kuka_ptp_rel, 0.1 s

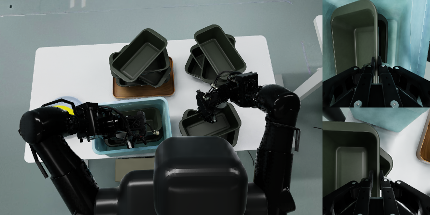R joints 105 -14 -59 78 -110 -13 31, 356 -131 111, -2 34 -94, 94 32 10, 16. L joints -115 29 48 -116 90 -22 -4, 277 146 143, 12 -19 -98, -99 -8 -11, 8. Camera 6 41 1227, 33 -1 -94, -5 -100 -1

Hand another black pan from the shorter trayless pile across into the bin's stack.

R: PTP_REL {A1 2.25, A2 -0.98, A3 0.27, A4 1.40, A5 0.54, A6 0.71, A7 1.41}
R: GRIP(0.0)
L: PTP_REL {A1 0.64, A2 0.34, A3 -0.17, A4 -0.14, A5 0.61, A6 0.02, A7 0.56}
L: GRIP(37.9)
